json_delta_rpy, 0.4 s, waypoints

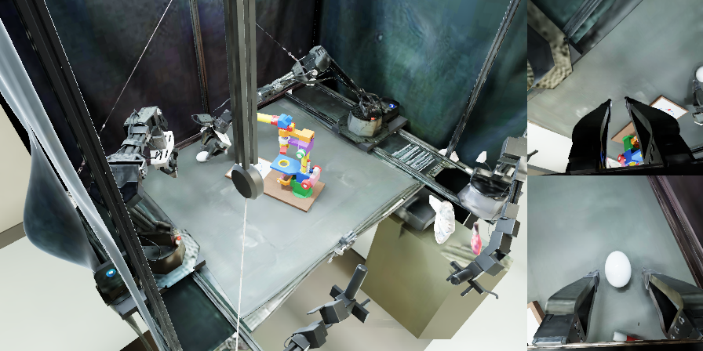R 308 106 32, 19 68 -71, 96 -27 0, 55. L 143 315 182, -9 -5 -99, 79 -61 -4, 17. Camera -682 661 1017, 54 -46 -71, -66 -75 0

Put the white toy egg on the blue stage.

{"right": {"position": {"x": 0.2, "y": 7.0, "z": -8.8}, "rotation": {"roll": 0.0, "pitch": 0.1, "yaw": 0.4}}, "left": {"position": {"x": -0.1, "y": -0.1, "z": 0.2}}}
